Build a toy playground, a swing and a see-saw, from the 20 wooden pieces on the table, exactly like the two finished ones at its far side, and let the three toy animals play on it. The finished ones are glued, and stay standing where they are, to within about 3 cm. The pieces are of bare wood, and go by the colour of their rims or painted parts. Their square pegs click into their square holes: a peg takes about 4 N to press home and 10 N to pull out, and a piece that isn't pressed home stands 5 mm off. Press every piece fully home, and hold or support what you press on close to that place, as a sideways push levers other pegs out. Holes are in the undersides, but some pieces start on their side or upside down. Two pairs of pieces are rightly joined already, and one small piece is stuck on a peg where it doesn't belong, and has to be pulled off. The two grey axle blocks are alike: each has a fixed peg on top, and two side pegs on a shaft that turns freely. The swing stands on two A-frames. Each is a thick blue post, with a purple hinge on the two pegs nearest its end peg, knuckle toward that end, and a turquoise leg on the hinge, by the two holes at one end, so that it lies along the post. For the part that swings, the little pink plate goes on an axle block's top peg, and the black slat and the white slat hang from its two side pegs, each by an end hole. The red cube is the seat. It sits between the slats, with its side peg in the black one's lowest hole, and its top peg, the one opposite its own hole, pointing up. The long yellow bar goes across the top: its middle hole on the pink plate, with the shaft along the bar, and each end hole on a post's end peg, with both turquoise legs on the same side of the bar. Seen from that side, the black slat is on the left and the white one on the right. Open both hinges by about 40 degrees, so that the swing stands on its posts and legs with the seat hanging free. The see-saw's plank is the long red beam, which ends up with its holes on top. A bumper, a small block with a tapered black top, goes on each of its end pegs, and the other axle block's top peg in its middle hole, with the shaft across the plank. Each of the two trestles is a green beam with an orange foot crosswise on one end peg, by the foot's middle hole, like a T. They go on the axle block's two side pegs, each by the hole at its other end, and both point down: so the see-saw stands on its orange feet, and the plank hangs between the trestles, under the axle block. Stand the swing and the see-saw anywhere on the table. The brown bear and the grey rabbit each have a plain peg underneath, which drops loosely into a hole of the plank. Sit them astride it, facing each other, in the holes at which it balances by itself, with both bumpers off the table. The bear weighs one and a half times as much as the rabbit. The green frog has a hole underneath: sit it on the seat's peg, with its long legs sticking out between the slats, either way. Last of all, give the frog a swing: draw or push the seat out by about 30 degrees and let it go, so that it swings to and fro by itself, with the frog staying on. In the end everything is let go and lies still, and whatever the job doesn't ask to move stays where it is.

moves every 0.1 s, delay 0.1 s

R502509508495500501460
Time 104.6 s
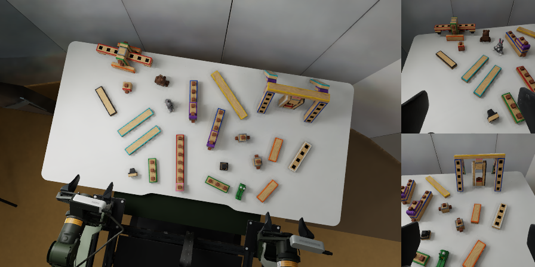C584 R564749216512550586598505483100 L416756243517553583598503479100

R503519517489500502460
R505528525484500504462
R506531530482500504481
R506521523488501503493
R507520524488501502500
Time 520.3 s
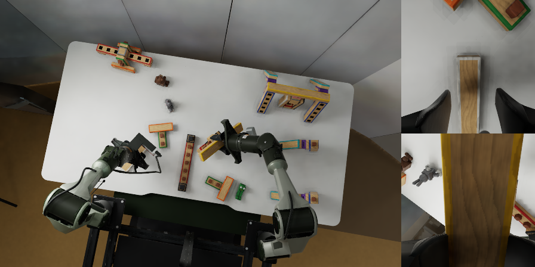C584 R512786275433573514532545417031 L438814266509599508578498438049

R496498499498500503490 L498503502
R497499499 L498503502
R498499499 L498502502
L499501502
hold
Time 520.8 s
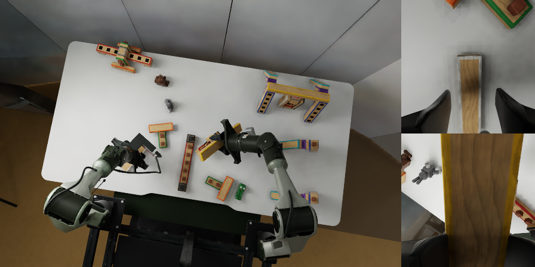C584 R511786275432572513531545416031 L437815266508599508577498437049

hold
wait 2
L501506501
L502511501
L502513501
L501510500
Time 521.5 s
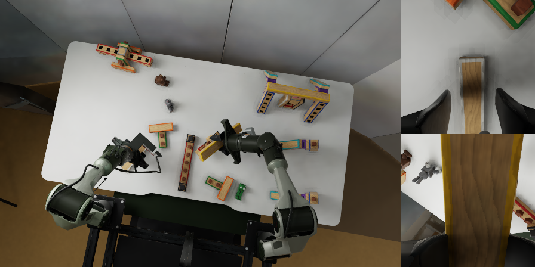C584 R511786275431572513531545416031 L437817267508599508577499436049

L501509499
L501509498
L501509498
L501509498
L501509498500500500500
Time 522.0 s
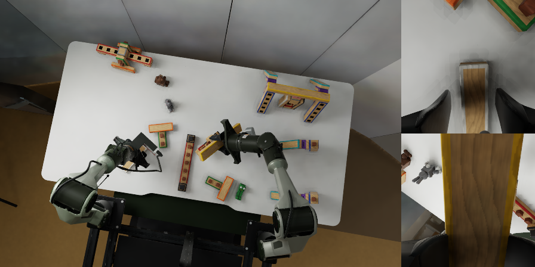C584 R511786275431572513531545416031 L437821268508599509576500435049

L501507498
L501505498
L501502497
L501501496
L501501496
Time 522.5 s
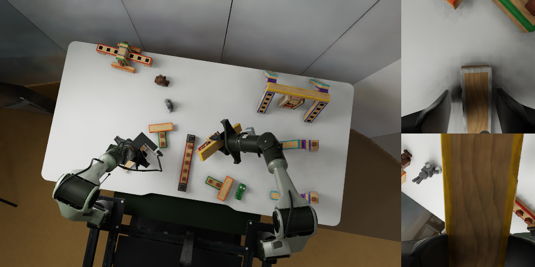C584 R511786275431572513531545416031 L437823268508599509576500435049

L501501496
L501501497
L501500498
hold
hold
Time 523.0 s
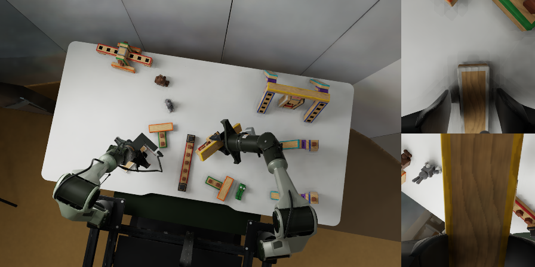C584 R511786275431572513531545416031 L438823268508599509576500435049

hold
L500500500500499500460
L500500500500499500460
L500500500500500500466
L500500500500500500470
L500500500500500500470
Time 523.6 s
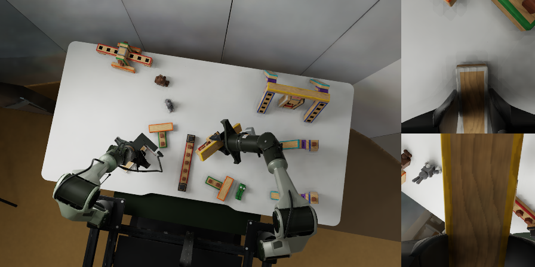C584 R511786275431572513531545416031 L438823268508599509576500435031

L500500500500500500470
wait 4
L504487503501500499490
L508475505503501498490
L519470512508502495490
L528472518512504493490
L531477520514504492490
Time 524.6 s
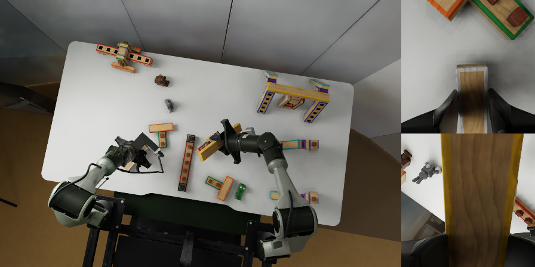C584 R511786275431572513531545416031 L441817269511599513576500435031

L536477522516503490490
L540475523517502489490
L539475522516502488490
L541474519516502488490
L543472517516504487490
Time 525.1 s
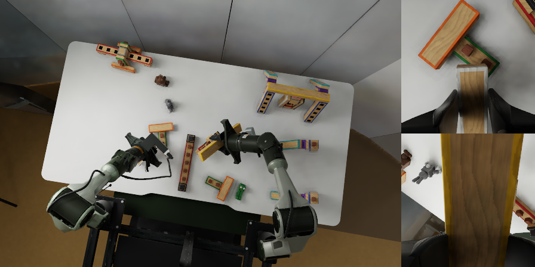C584 R511786275431572513531545416031 L454811274523593529573503431031

L543472515516503487490
L543470512516503486490
L544469510515502485490
L543469507514502485490
L548465502515503483490
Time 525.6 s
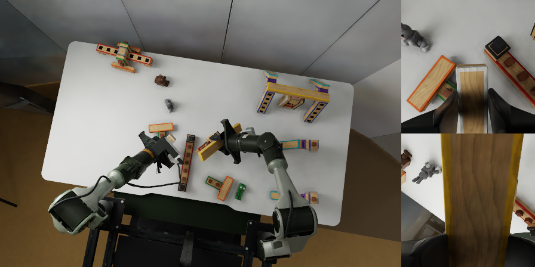C584 R511786275431572513531545416031 L472802276540580544568505427031

L554459498516504480490
L556455491517504477490
L555453486516504476490
L543463489513503481490
L528476494508501486490
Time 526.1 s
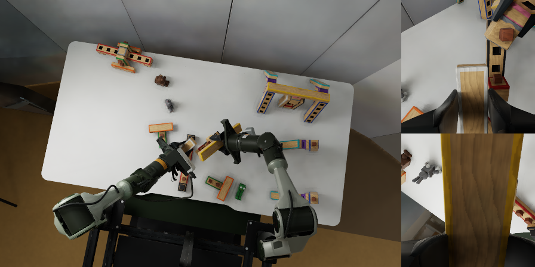C584 R511786275431572513531545416031 L491789272561559553564503423031

L518487498505500491490
L514490500503500493490
L512490500503500494490
L512490501503500495490
L513489501503500494490
